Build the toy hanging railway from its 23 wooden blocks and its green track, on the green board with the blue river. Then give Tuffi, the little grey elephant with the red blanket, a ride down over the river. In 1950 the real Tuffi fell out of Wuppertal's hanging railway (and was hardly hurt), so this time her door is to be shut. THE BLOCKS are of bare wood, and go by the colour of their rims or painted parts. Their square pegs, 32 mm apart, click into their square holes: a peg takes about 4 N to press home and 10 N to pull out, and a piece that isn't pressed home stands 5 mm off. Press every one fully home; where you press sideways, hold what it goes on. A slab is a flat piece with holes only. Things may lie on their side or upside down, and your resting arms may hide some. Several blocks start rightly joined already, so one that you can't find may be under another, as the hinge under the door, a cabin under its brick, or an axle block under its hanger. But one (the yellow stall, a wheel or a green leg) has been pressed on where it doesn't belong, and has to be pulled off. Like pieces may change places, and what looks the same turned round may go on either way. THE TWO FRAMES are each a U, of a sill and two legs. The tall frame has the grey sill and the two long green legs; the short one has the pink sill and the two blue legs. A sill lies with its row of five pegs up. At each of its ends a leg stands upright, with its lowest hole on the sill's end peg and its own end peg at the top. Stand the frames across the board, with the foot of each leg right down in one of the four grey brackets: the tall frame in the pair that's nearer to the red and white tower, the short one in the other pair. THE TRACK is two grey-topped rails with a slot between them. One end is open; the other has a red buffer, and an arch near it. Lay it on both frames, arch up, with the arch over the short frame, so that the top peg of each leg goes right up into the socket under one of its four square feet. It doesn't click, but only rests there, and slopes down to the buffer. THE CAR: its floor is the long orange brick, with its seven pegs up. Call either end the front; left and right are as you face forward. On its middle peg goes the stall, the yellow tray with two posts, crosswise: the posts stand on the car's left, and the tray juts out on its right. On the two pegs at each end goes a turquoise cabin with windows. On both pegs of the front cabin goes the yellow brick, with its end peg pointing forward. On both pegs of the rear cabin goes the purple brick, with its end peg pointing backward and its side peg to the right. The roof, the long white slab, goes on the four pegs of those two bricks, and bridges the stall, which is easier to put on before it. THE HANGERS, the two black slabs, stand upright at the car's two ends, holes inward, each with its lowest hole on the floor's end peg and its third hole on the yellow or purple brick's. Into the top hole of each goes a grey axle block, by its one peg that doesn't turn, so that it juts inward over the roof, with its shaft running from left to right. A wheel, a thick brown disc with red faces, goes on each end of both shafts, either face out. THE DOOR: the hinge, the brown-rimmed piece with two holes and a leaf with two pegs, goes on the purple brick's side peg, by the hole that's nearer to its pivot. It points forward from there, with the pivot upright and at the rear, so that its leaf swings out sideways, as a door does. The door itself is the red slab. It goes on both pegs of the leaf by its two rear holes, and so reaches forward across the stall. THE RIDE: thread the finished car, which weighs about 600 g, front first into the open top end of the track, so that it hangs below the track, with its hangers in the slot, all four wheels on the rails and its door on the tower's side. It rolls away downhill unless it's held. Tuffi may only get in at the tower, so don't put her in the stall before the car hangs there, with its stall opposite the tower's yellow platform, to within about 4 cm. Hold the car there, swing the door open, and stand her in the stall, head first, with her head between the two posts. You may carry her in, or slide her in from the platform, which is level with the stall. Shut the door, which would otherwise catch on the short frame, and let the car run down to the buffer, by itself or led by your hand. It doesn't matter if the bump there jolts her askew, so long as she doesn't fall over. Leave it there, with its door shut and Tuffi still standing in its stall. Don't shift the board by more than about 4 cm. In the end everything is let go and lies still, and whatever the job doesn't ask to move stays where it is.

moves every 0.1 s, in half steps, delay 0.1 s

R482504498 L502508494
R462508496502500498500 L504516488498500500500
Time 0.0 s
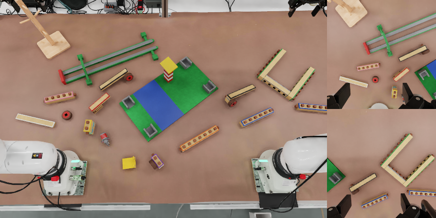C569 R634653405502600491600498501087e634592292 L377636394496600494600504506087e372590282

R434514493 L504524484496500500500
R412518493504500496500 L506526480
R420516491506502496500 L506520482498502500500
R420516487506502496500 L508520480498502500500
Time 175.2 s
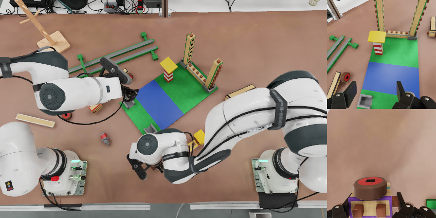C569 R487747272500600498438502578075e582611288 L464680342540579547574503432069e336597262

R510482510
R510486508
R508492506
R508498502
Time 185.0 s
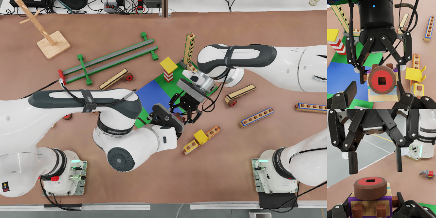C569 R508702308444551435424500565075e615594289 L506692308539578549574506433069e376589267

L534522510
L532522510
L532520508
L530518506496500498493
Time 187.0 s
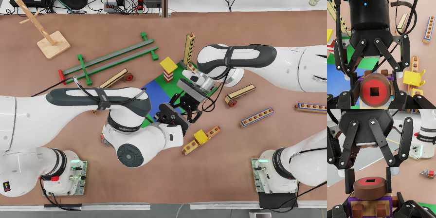C569 R508702308445552435424500565075e615594289 L511696309540578548574504433056e383590269

L492498498
L492500498
L492504498
L494504498500502502492
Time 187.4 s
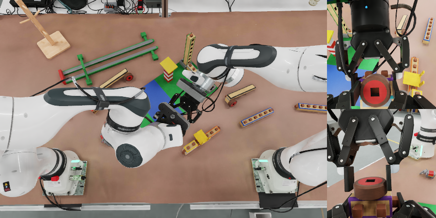C569 R508702308444552435424500565075e615594289 L511695309540578549574504433056e382590269

L496504498500500502492
L498502498498500500492
hold
hold
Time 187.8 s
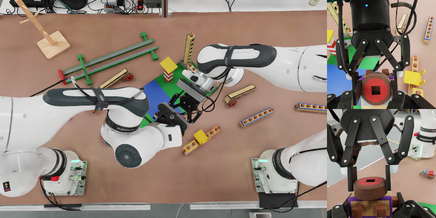C569 R508702308444552435424500565075e615594289 L511695309540578549574504433051e382590269

hold
hold
hold
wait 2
L502504498500500500460
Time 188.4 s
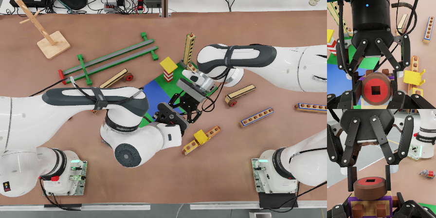C569 R508702308444551435424500565075e615594289 L510695309540578548574504433051e381590269

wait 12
R502504502 L500498498
R504508504 L498494496
R506512506 L498490496
R506516508 L496486494
R508516508 L496484494
R508518510 L494482492
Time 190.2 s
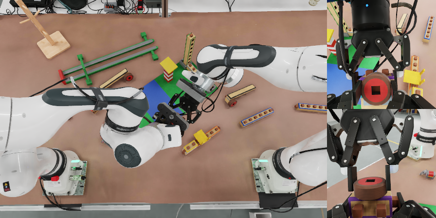C569 R508702307444551435424500565075e615594290 L510695309540578548574504433051e381590269

R510520510 L494480492
R510522512 L494478492
R512522512 L494478492
R512522514 L494476492504500498490
R512524514 L494476492502500496490
R512524514 L494474492500502496490
R514524516 L494474492498502496490
R514526516 L494472492496502498490
R514526516 L494472492496500500490
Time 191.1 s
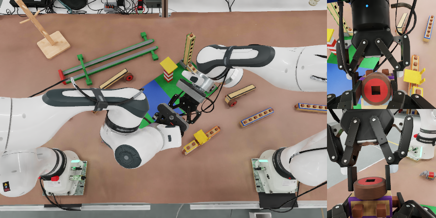C569 R507703307444550434424500565075e614594290 L510696309539578548574504433051e381590269

R514524516 L494470492498500502490
R516524516 L494470492
R516522516 L496470492504500498490
R516522516 L496470490
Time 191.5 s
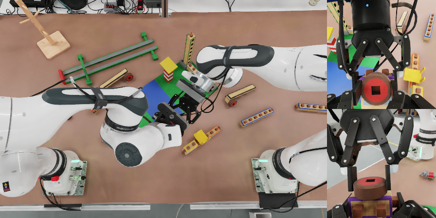C569 R507703307443549434424500565075e614594290 L510696309539579547574504433051e381590269

R516522516 L496470492
R516522516 L496470492
R516522516 L496470492
R516522516 L496470492
R516522516 L496470492
R516522516 L496470492
R516522516 L496470492
R516522516 L496470492
R516522516 L496470492
R516522516 L496468492
R516522516 L496468492
R516522516 L496468492
R516522516 L496468492502500496490
R516522516 L496468492
R516522516 L496468492500502496490
R516522516 L496470492500502498490
R516522516 L496470492500500500490
R516522516 L496470492502498502490
R516522516 L496470492506498502490
R516524516 L496470492510496500490
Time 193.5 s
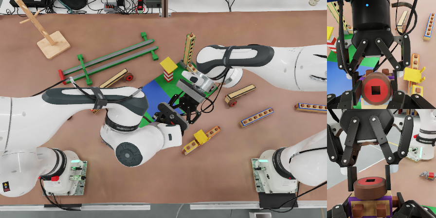C569 R507703307443549434424500565075e614594290 L510696309538580547574505433051e381590269

R518524516 L496470492512498496490
R518526518 L498472492512500490490
R520526518504498496490 L498474494506504484490
R520526518504500496490 L498474494500508482490
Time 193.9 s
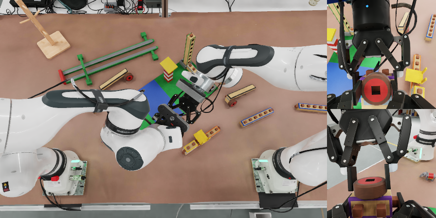C569 R507702307443549434424500565075e614594290 L509695309538578550574507434051e381590269

R518524518504500496490 L498472494492510486490
R518522518504500496490 L498470494486510492490
R518520518506500496490 L498468494486506502490
R518520518506498496490 L496468492486502510490
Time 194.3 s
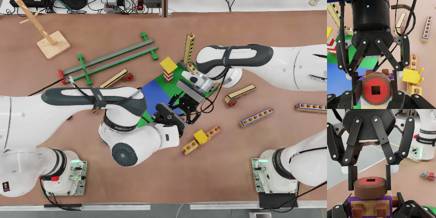C569 R507703307443549434424501565075e614594291 L509696309541579546573502432051e381590269

R518520518506498496490 L498468492498496514490
R518522516506498496490 L498468492510490514490
R520524514504498496490 L500470490520490506490
R524526512504498496490 L504476490524492498490
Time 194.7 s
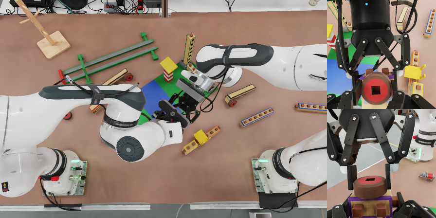C569 R507703308443549434424500565075e614595291 L509694309535582545574506433051e380590269

R518518508 L504484496520496486490
R510506498 L500490510518500480490
R502498488 L494494522504504480490
R498492486 L490496522494508480490
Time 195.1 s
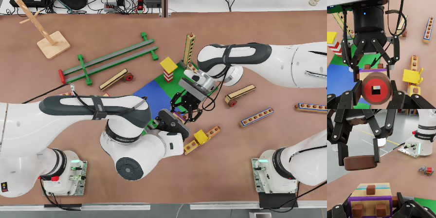C569 R510707311443550435425500566075e613595293 L511693305539576552574508433051e380590268

R496492488 L488492526484508488490
R496490490 L486488530480506496490
R498490494 L486486528486500508490
R498492498 L488486522494496516490
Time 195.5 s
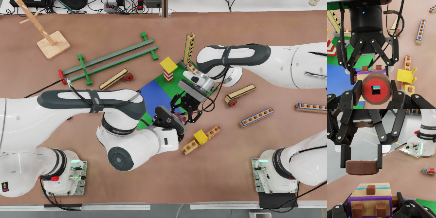C569 R509707309444550434424500564075e613595293 L510694305545578545572499430051e379589269

R500492500 L492488516504494514490
R500494502 L496488510512492510490
L500490510510494504490
L502492512508496498490
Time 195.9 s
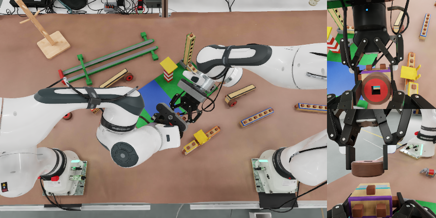C569 R509706309444551434423499564075e613595292 L509693306539580545573503431051e378589269

L502492518506496496490
L502492522506496496490
L500494522504496498490
L500494522504496498490
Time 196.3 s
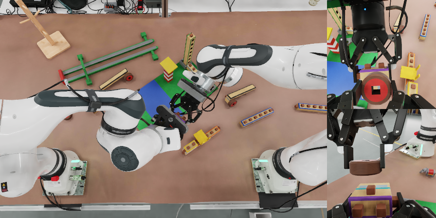C569 R509705309444551434424500565075e614595292 L509693305540579546573503432051e378589268

L500494520
L500494516
L502496510
L504496502
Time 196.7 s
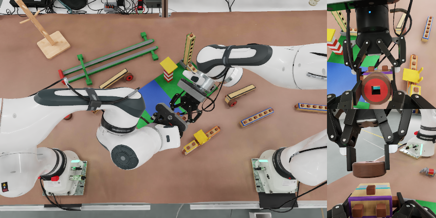C569 R509705309444551434424500565075e614595292 L509692307539579548574504433051e378589268

L504496500
hold
hold
hold
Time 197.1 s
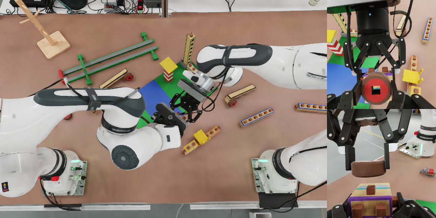C569 R509705309444551434424500565075e614595292 L509692308540578548574504433051e378589268

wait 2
R506514506 L494490490
R512528514 L486478482
R524522526498502496490 L478500460494504506490
R534512536496504494490 L469522442488506512490
R526506532494504496490 L469528446488506512490
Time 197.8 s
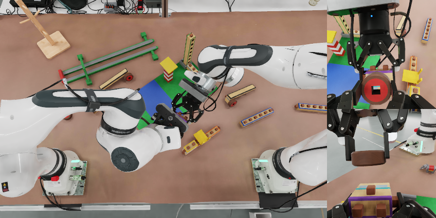C569 R512708311445552435424501565075e614595292 L509691306539578548574504433051e378589268

R520496528492504498490 L457548446486510516490
R516490520490502498490 L451560447484510518490
R516488516490500498490 L445572445482512520490
R512488512492500500490 L441578445480512520490
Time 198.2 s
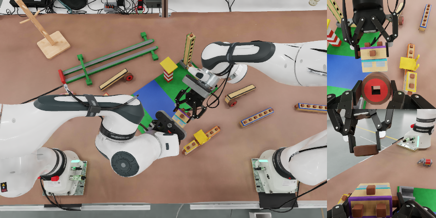C569 R515708316444553437427504568075e615595293 L505697299535583543572506431051e378589268

R504488508492500500490 L441582443478514520490
R500488504494498502490 L443582445476514518490
R498488500494498502490 L445584449476514518490
R498488500494496502490 L444586451474514518490
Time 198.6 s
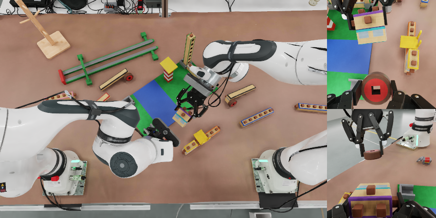C569 R516708317444553437427505569075e615595293 L497708292528589535568507427051e378589268

R498488500494496502490 L444586451474514518490
R498490502 L444588453476516518490
R496494504 L446588455476514518490
R496498504 L446588455476514516490
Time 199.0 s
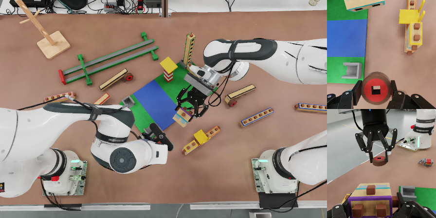C569 R516707316444552435427506568075e615595293 L489720287521595525563506423051e380590268

R496502502 L446588457476514516490
R496506500 L446588459478514516490
R496506498 L446588463478512516490
R496506500 L456590470480510512490
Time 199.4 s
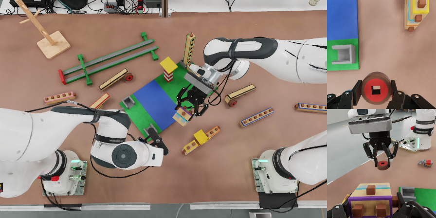C569 R516706317444551435426506567075e615595294 L481732281513598515558504419051e385590269

R498504500 L466586476484508510490
L474580484488508506490
L484556490492506504490
L490548492494504502490
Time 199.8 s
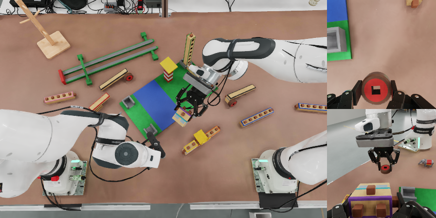C569 R516707317445551434426507567075e614595295 L476743278508599508555503417051e392592269

L496540496
L500536498
L500534500
L502528500
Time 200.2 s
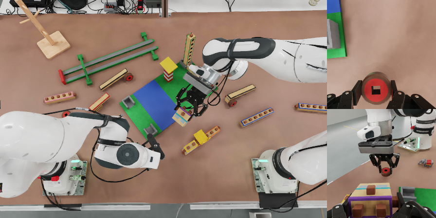C569 R516707317445551434426507567075e614595295 L475749277507600507554502416051e398593270

L502526502
L504524502
L504524504
L506524504
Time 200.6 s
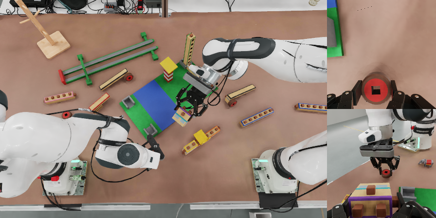C569 R516707317445551434426507567075e614595295 L474752277507600506554502416051e401595270

L504522504
L506518504
L504512504
L506508504
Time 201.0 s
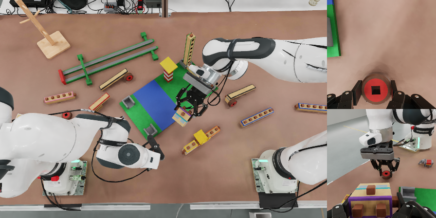C569 R516707317445551434426507567075e614595295 L474754277506600506554501416051e403596270

L504506506
L504504506
L504504506
L502504504
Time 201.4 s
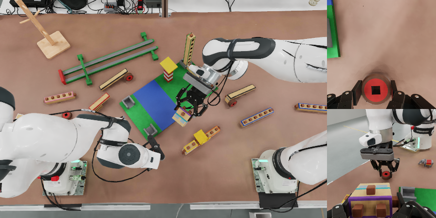C569 R516707317445551434426507567075e614595295 L475754277507600506554501416051e404596270

L500504502
hold
hold
hold
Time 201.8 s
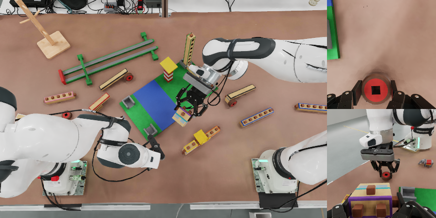C569 R516707317445551434426507567075e614595295 L475755277508600506554501416051e405596270

hold
L498502500
L498504500
L498508500
L498510500
L498510500
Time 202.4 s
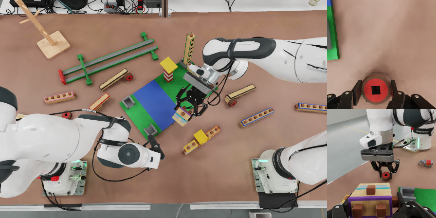C569 R516707317445551434426506567075e614595294 L475756277508600506554501416051e405596270

L498510498
L498508498
L500508498
L500504498
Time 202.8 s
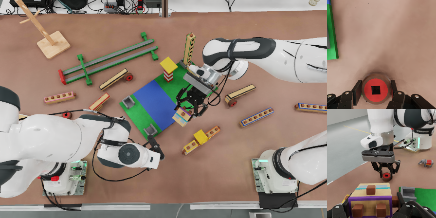C569 R516707317445551434426506567075e615595294 L475757277508600506553501415051e406597270

L500504498
L500504498
L500504498
L500504498
L500504498
L500504498
L500504498
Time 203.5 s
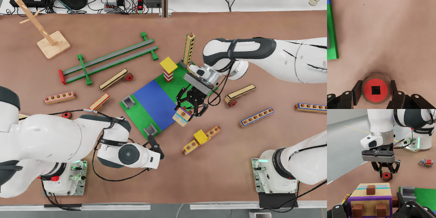C569 R516707317445551434426506567075e615595294 L475757277508600506554501416051e406597270

L500504498
L500504498
L500504498
L500504498
L500504498
L500502500
L500500500
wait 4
L500500500500500500519
L500500500500500500519
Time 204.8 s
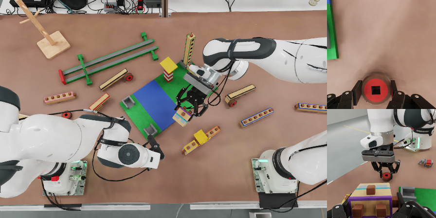C569 R516707317445551434426506567075e615595294 L475757277508600506554501416051e407597270

L500500500500500500519
L500500500500500500515
L502494502
L504490502
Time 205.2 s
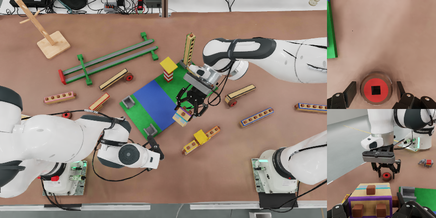C569 R516707317445551434426506567075e615595294 L474758277507600506554501416070e407597270

L504488502
L502490502
L498492502
L496492502
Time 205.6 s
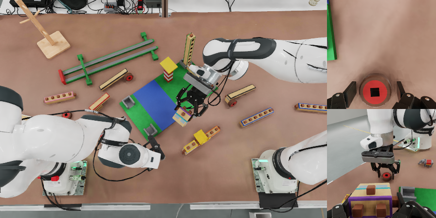C569 R516707317445551434426506567075e615595294 L475758277508600506554501416070e408598270

L496492502
L496492502
L496492502
L494494502
L494496500
L494498500
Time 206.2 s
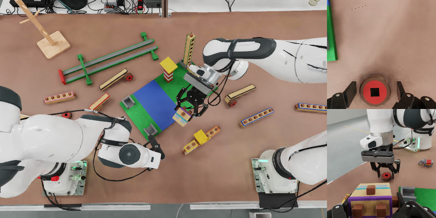C569 R516707317445551434426506567075e615595294 L476757278508599506554501416070e407597270

L494500500
L494502500
L494502500
hold
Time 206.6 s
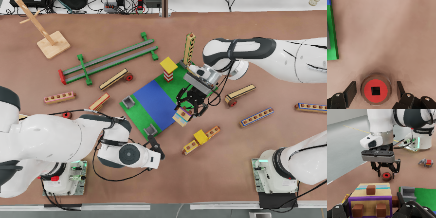C569 R516707317445551434426506567075e615595294 L475757278508600506554501416070e406597270

hold
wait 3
L500482498
L500462496
L494432496
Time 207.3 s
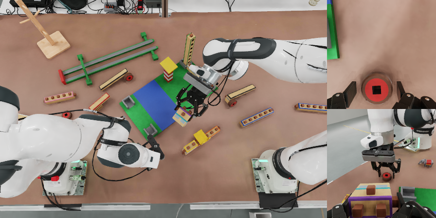C569 R516707317445551434426506567075e615595294 L475756278508600506554501416070e405596270

L490404494
L470396520504496510492
L452394546510494518492
L439426567510492522483
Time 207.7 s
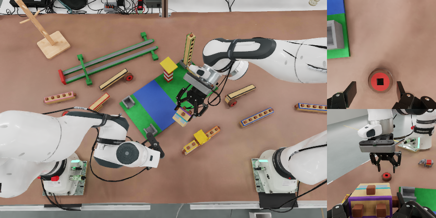C569 R516707317445551434426506567075e615595294 L473745279505600508556504417066e394592270

L439458575510494522490
L441486579508494522491
L457504560506498518500
L459510558504498518500
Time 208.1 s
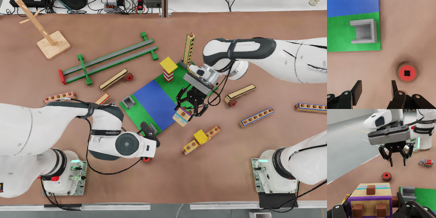C569 R516707317445551434426506567075e615595294 L464737290494599513560514421053e382590270

L457510562502498518500
L449508571502498518500
L465506560500500514500
L461506562498500514500
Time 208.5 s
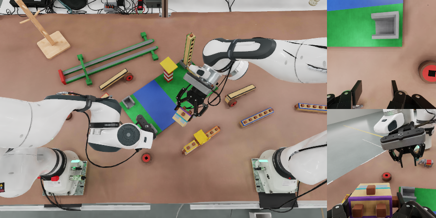C569 R516707317445551434426506567075e615595294 L456737298485598514561520423053e382590272

L455504562498500514500
L447504569496498516500
L461504556498500512500
L457502558496500512500
